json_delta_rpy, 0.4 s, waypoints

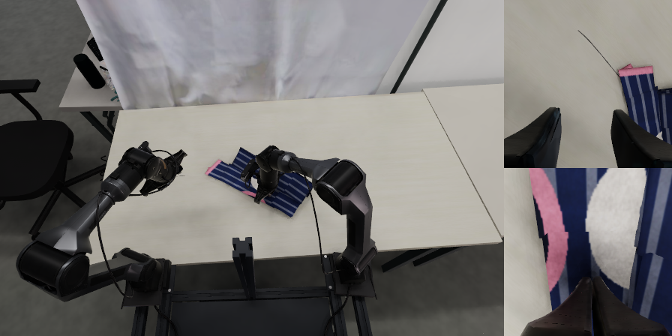R 262 -76 31, -3 -2 -100, 83 -56 -1, 0. L 253 227 199, 37 -3 -93, 63 -73 28, 40. Camera -175 -18 939, 51 0 -86, -4 -100 -2

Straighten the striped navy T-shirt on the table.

{"right": {"position": {"x": 0.6, "y": -0.2, "z": -12.4}}, "left": {"position": {"x": 0.0, "y": 0.1, "z": 0.0}}}
